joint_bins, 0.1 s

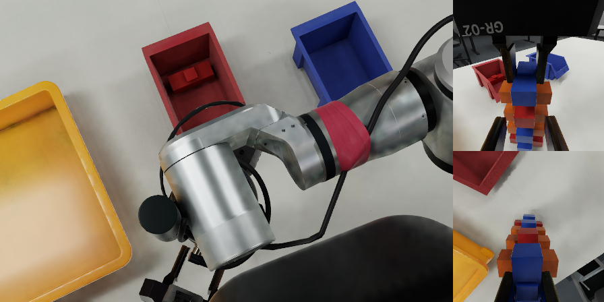R joints -83 -31 68 -109 -64 93 49, 254 8 178, 0 0 -100, -70 -72 0, 26. L joints 8 37 -42 -112 34 -16 119, 212 44 141, 74 -65 -19, -66 -75 0, 41. Camera 173 24 1000, 19 -7 -98, -35 -94 0

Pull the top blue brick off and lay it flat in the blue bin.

128 128 127 128 128 129 138 43 128 128 128 128 128 128 128 224
